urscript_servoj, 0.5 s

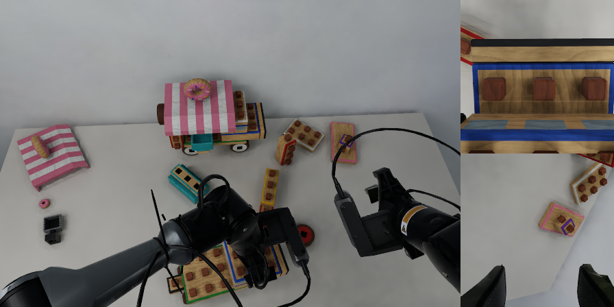R joints 23 55 -52 -19 57 -82, 253 -254 246, 61 -4 -79, 74 37 56, 45. L joints -54 103 -81 -7 59 25, 215 -44 130, 5 -23 -97, -98 -22 0, 95. Camera 14 15 800, 54 -3 -84, -5 -100 0
servoj([0.4029, 0.9595, -0.9045, -0.3303, 0.9868, -1.4333]) # right
rq_move(141) # right
servoj([-0.9407, 1.8056, -1.4214, -0.1165, 1.0238, 0.4384]) # left
rq_move(11) # left

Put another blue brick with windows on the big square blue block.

rq_move(138) # right
servoj([-0.9417, 1.8350, -1.3414, -0.1129, 1.0157, 0.4397]) # left
rq_move(115) # left
